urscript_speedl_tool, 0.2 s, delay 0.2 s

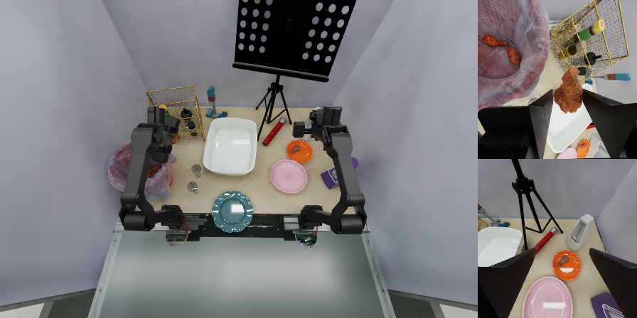R 314 658 526, -1 63 78, 100 0 1, 86. L -291 682 467, -5 84 53, 33 -49 81, 39. Camera 950, 0 88 48, 100 0 0

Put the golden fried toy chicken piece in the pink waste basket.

speedl(in_tool([0.000, 0.000, 0.000, 0.00, 0.00, 0.00]), a=5) # right
rq_move(0) # right
speedl(in_tool([0.249, -0.062, 0.002, 0.05, 0.42, -1.24]), a=5) # left
rq_move(255) # left
